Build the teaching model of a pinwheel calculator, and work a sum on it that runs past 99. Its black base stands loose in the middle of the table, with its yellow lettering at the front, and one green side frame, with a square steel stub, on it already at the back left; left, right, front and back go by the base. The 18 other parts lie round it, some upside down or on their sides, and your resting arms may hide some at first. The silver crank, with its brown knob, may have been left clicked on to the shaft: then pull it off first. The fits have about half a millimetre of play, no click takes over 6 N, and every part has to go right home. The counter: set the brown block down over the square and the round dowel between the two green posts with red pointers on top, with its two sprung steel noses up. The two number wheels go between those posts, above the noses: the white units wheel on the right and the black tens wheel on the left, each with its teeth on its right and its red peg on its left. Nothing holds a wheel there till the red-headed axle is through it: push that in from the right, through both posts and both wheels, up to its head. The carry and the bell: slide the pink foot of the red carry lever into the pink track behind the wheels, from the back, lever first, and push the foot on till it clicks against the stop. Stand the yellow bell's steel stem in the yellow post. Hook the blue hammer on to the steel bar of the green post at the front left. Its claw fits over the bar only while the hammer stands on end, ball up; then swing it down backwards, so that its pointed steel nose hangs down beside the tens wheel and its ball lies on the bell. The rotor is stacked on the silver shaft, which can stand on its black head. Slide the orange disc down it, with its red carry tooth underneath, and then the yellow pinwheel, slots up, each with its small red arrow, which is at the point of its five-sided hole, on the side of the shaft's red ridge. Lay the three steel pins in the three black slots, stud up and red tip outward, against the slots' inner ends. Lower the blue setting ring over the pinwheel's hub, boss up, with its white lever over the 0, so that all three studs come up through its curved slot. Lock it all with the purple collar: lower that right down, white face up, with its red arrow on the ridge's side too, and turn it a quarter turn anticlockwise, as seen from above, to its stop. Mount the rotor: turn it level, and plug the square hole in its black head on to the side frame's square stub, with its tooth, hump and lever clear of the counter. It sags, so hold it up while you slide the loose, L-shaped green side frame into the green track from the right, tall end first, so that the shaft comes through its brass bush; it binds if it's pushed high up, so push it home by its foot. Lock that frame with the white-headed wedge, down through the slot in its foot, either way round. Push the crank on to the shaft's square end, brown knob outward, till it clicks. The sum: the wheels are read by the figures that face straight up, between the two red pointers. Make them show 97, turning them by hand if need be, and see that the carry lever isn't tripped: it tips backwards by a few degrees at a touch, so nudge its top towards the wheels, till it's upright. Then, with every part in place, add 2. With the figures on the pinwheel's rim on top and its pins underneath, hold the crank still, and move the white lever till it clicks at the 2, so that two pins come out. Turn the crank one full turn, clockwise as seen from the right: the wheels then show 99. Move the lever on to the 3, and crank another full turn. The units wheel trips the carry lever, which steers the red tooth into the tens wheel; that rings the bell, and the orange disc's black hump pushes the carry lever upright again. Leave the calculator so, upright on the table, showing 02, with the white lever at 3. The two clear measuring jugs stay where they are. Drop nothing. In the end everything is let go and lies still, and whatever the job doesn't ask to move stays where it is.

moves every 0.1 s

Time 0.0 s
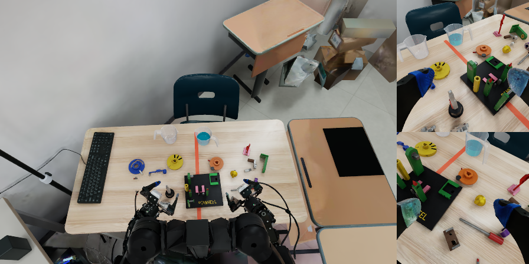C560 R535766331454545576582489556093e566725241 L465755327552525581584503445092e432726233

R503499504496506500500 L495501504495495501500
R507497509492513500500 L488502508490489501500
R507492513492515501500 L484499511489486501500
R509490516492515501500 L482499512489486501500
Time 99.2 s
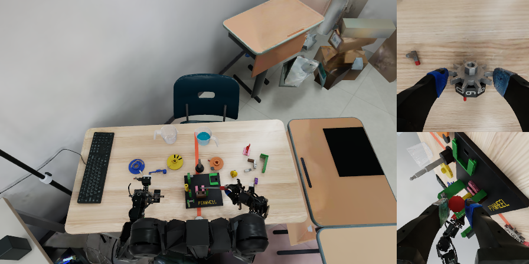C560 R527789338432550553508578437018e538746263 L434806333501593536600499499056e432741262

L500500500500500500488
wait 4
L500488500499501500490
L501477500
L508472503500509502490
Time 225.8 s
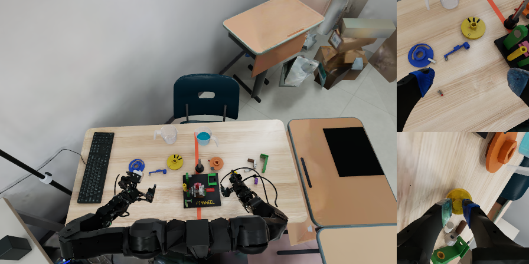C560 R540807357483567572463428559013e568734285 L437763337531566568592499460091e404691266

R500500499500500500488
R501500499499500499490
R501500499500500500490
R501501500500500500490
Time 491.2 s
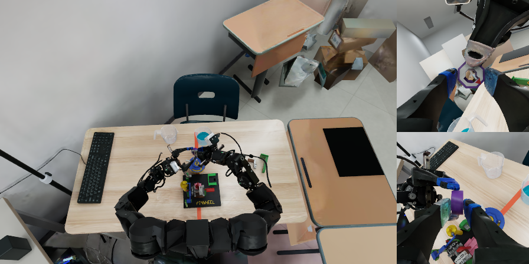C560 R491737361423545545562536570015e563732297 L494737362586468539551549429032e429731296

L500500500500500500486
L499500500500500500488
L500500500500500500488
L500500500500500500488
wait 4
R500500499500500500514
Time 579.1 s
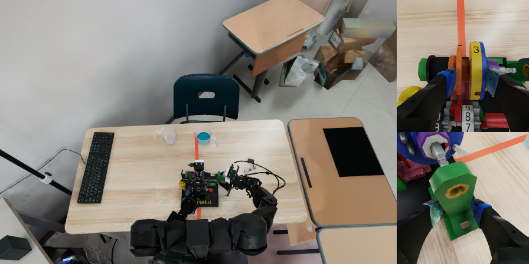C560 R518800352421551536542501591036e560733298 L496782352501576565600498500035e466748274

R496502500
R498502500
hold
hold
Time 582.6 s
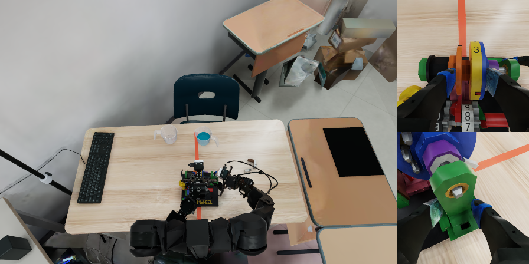C560 R510800352421550536542501591036e558735298 L496782352501576565600498501035e465748275

R492499500
R492499500
R490498500
R489499500
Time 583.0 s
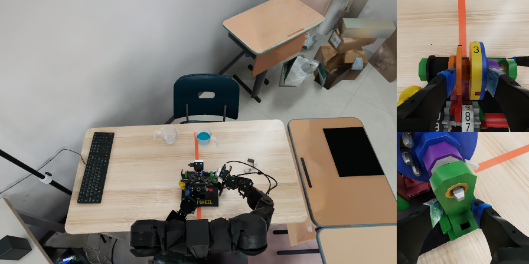C560 R509800352422550536542501591036e557735298 L496781352501576565600498501035e465748275

R487499500
R488499500
R488499500
R489499499
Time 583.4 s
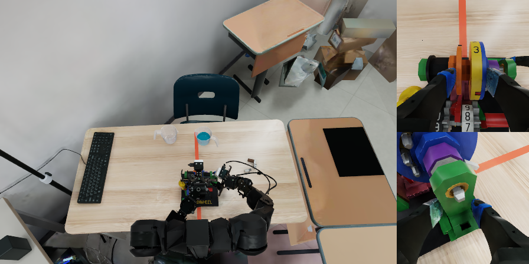C560 R508800353422550537543501590036e557735298 L496781352500576565600499501035e464748275

R490499498
R490499498
R489499499
R490499499
R490499499
R490497499
R491495498500498502490
R490495498
R488496497
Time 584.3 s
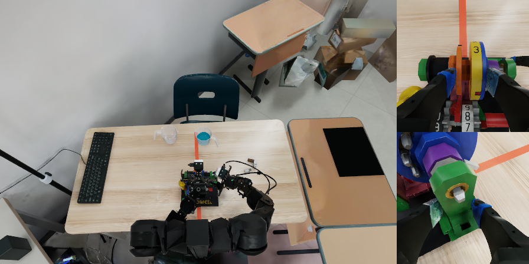C560 R508800353422551537543501590036e558735298 L496781352500576565600499501035e464748275

R487496497500498503490
R485496497500498503490
R483496497500498503490
R482496497500498503490
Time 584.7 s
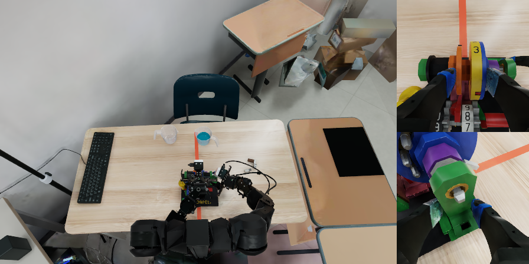C560 R508800353422551537543501590036e558735298 L496781352500576565600499501035e464748275

R482495498500498503490
R482495498500498503490
R482495497500498503490
R483495497501498504490
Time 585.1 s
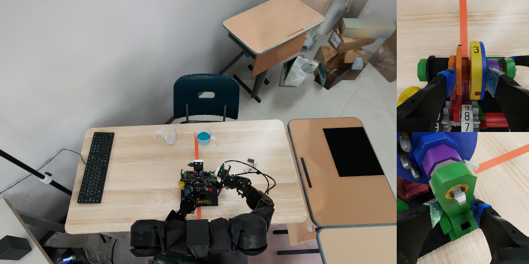C560 R508800353423552537544500590036e558735298 L495781353500575566600499501035e464748275

R484495497501498504490
R484495497500498504490
R484495497500497504490
R484495497500497504490
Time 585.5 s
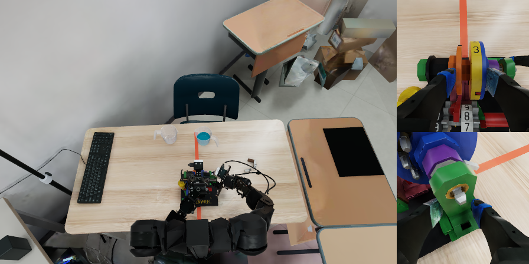C560 R507800353423551538544500590036e557735297 L495781353500575566600499501035e464748275

R485496496500498503490
R485496496500498503490
R485495496500497503490
R486495497500497503490
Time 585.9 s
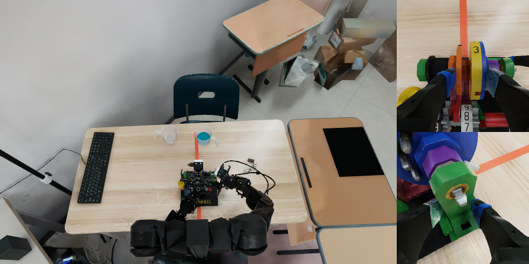C560 R507800353423552538544500590036e557735297 L495781353500575566600499501035e464748275

R486495496500497503490
R489496497500498503490
R492497498 L499500500
R495498498500499502490 L498500500
R495498498 L497500501
R498499499500499500490 L497500500
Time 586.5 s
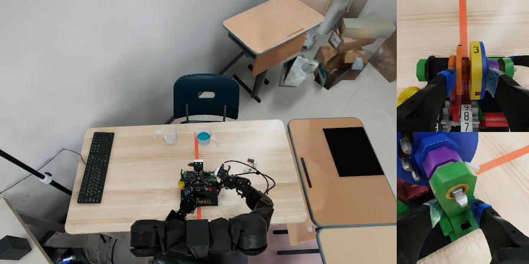C560 R507800353423551538544500590036e557735298 L495782353501576565600499501035e464748275

R501499500 L498500500
R501500499 L498500500
R501500499500500500514 L498500500
R501500499499500500509 L498500500
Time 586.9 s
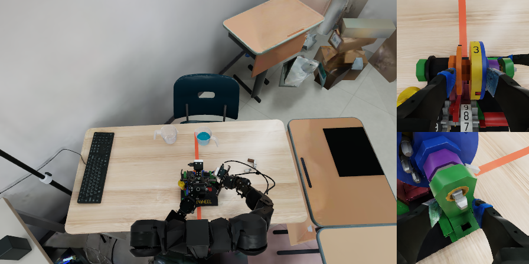C560 R506800353422550538544500590041e557735298 L496781353501576565600499500035e464748275

R501501498499500500505 L498500501
R504503498
R504502498
R502502499
hold
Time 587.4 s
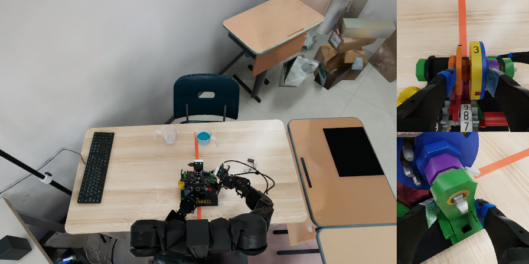C560 R506800353422550538544501590045e557735298 L496781352501576565600499500035e464748275

hold
hold
hold
R505496497 L499500500
R510493495 L498500499
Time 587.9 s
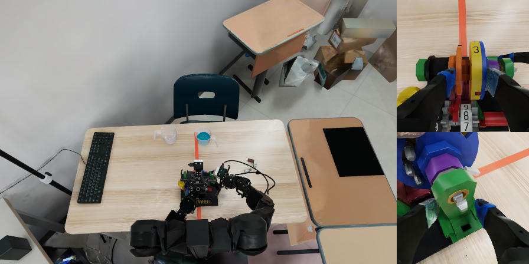C560 R507799353422550537543500590044e558735297 L496781352501576565600499500035e464748275

R516492495 L497500500
R519493494 L496500500
R517495497496506501460 L496500500
R514497500492513501460 L496500500
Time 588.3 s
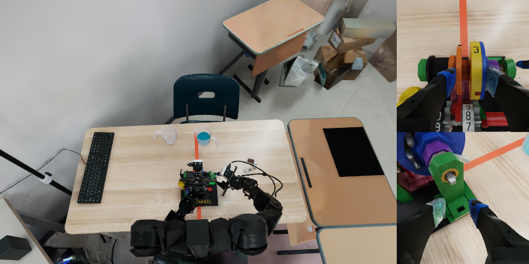C560 R515797352425552540550504587020e565733293 L495781352501576565600498500035e464748275

R510500499491514500471 L497500500
R511500501491515500491e511495492 L498500500
R512501502491516500500e510495494 L498500500
R511504500491514499500
